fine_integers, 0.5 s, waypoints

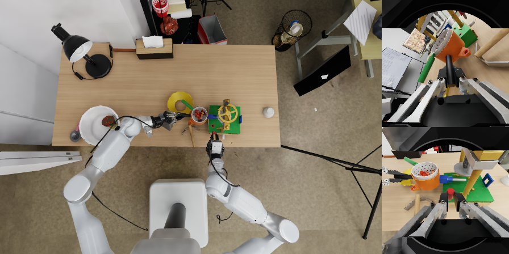R 566 -237 133, 84 -5 -55, -6 -100 0, 16. L 674 -76 100, 26 -91 -33, -71 6 -70, 16. Camera 474 -110 1127, 13 0 -99, -2 -100 0
56565,-23749,13297,27361,-910,14847,1550,67371,-7607,10035,11479,-20815,16382,1587

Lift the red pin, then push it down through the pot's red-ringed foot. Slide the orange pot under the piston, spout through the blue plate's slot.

56565,-23751,13299,27356,-884,14858,0,67178,-8643,9958,11504,-20700,16374,0
